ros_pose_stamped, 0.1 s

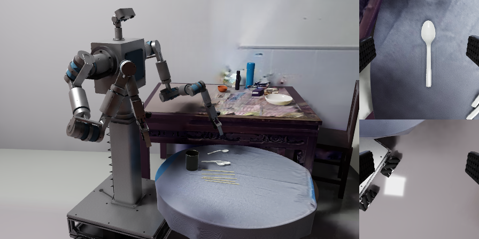R 348 -398 351, 22 4 -97, 58 -81 10, 93. L 505 346 144, 28 24 -93, 60 -80 -2, 93. Camera 949 -1612 960, -32 88 -34, 94 34 0
right_pose: {position: {x: 0.3480, y: -0.3981, z: 0.3509}, orientation: {x: 0.945, y: 0.309, z: 0.111, w: 0.017}}
right_gripper: {position: 0.0926}
left_pose: {position: {x: 0.5051, y: 0.3458, z: 0.1443}, orientation: {x: -0.933, y: -0.307, z: -0.175, w: 0.071}}
left_gripper: {position: 0.0929}

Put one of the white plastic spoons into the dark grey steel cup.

right_pose: {position: {x: 0.3482, y: -0.3979, z: 0.3512}, orientation: {x: 0.945, y: 0.308, z: 0.112, w: 0.017}}
left_pose: {position: {x: 0.5064, y: 0.3345, z: 0.1384}, orientation: {x: -0.929, y: -0.314, z: -0.184, w: 0.063}}
